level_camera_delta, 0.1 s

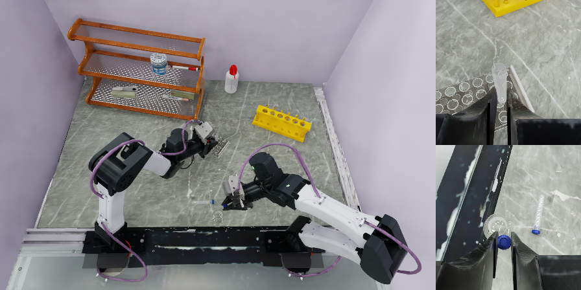R 70 826 261, -86 46 -22, -26 -3 96, 14. L 40 877 536, 80 17 57, 58 -1 -81, 10. Camera 948, 5 86 51, 100 -6 0

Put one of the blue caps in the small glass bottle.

R505508492497498498486 L496496502502498498490
